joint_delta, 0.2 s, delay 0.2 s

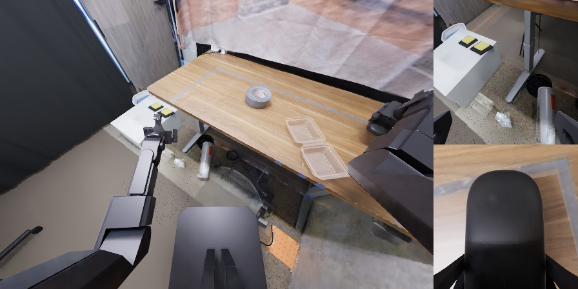R joints -42 33 -40 -50 5 4 74, 570 -692 84, 33 -32 -89, -73 -69 -2, 64. L joints 7 -9 1 85 0 0 -34, 615 285 -34, 85 10 -52, 3 -99 -15, 100. Torso joints 40. Base. Camera 223 26 471, 52 -2 -85, -1 -100 2

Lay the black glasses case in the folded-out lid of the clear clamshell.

R498506500494499500501459 L500500500500500500500499 B500500500
